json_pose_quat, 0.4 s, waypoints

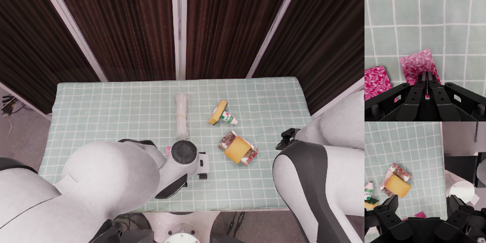R 329 -253 311, -3 2 -100, -100 4 3, 85. L 336 17 21, 0 0 -100, -100 -9 0, 1. Camera 186 12 886, 40 3 -92, 7 -100 0
{"right": {"position": [0.329, -0.253, 0.311], "rotation": [0.002, 0.694, -0.720, -0.017], "gripper": 0.085}, "left": {"position": [0.336, 0.017, 0.021], "rotation": [0.001, -0.737, 0.676, 0.000], "gripper": 0.001}}

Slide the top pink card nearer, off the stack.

{"left": {"position": [0.323, 0.019, 0.024], "rotation": [0.001, -0.736, 0.677, 0.000], "gripper": 0.000}}
